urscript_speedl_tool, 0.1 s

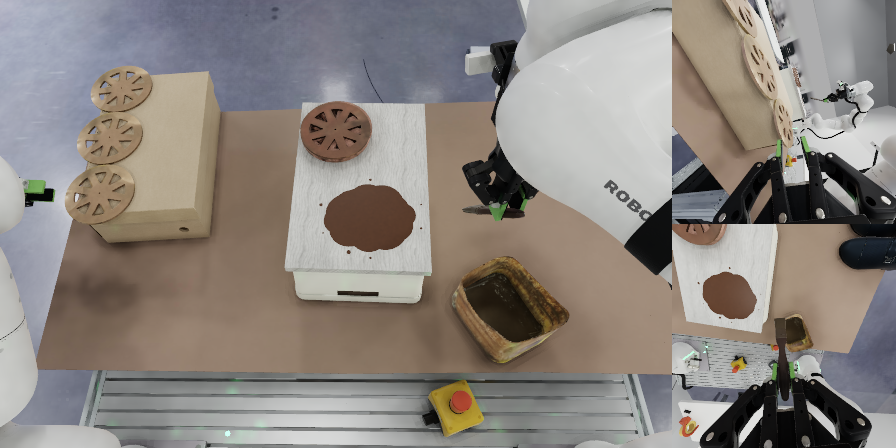R 187 529 304, 1 100 -7, 98 1 20, 20. L -553 721 465, 98 17 2, 17 -97 -18, 36. Camera 869, -4 88 47, 100 4 0

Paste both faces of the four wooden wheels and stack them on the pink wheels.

speedl(in_tool([0.000, 0.000, 0.000, 0.00, 0.00, 0.00]), a=5) # right
rq_move(255) # right
speedl(in_tool([-0.009, -0.062, 0.013, -0.42, 0.10, -0.52]), a=5) # left
rq_move(150) # left
